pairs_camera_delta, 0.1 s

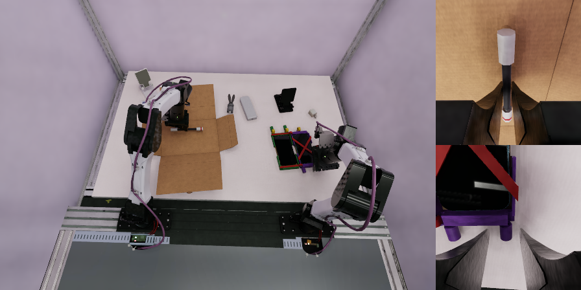R 427 97 995, -5 18 98, 99 -10 7, 37. L -154 -76 1080, -17 49 85, -4 -87 49, 9. Camera 930, 0 -49 -87

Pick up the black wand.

R: grip=-1 | L: position x=-1 y=+8 z=+7 rotation rx=-0.4 ry=+0.0 rz=+0.1 grip=-9
